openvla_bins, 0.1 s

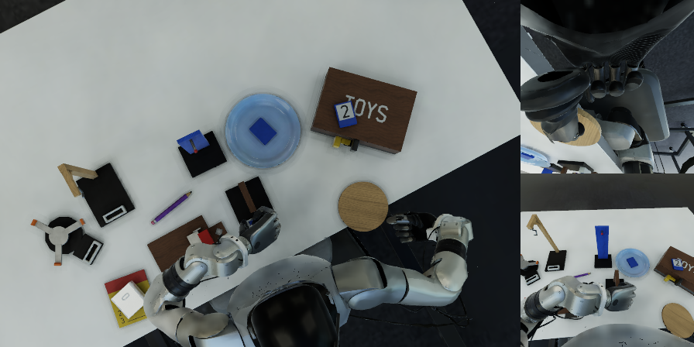R 299 112 1329, -99 -10 1, 0 -7 -100, 36, tips -7 -66 138, -8 -116 135, 5 -76 88, 19 -80 86, 30 -85 75. L -6 99 1233, -21 -40 89, 97 -17 15, 52, tips -6 65 137, -7 132 135, 7 79 84, 22 81 85, 36 82 77. Camera 1339, 0 -7 -100

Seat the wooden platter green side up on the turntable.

126 129 129 127 129 129 102 128 128 128 128 128 128 128 128 128 128 128 128 128 128 128 128 128 128 128 128 128 167 128 128 128 128 128 128 128 128 128 128 128 128 128 128 128
